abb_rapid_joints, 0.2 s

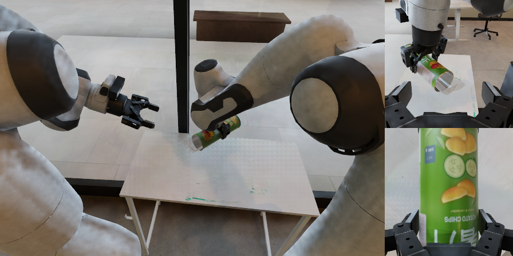R joints 27 6 -2 -130 -22 139 45, 513 -49 210, 19 -19 -96, -75 -67 -2, 66. L joints -13 -6 33 -137 -59 93 89, 434 177 337, 1 -93 -37, -100 -1 1, 85. Camera -164 24 829, 74 3 -67, 5 -100 1
T_ROB_R: MoveAbsJ [26.9,6.0,-1.6,-129.6,-22.4,138.9,45.4], vmax, fine, tool0;
T_ROB_R: g_MoveTo 66.4;
T_ROB_L: MoveAbsJ [-13.5,-5.6,33.5,-137.2,-59.3,92.9,89.4], vmax, fine, tool0;
T_ROB_L: g_MoveTo 85.0;

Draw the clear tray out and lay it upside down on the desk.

T_ROB_R: MoveAbsJ [27.3,0.4,-1.4,-125.2,-17.5,123.5,57.3], vmax, fine, tool0;
T_ROB_R: g_MoveTo 26.6;
T_ROB_L: MoveAbsJ [-12.0,15.0,33.9,-130.4,-77.2,71.3,101.9], vmax, fine, tool0;
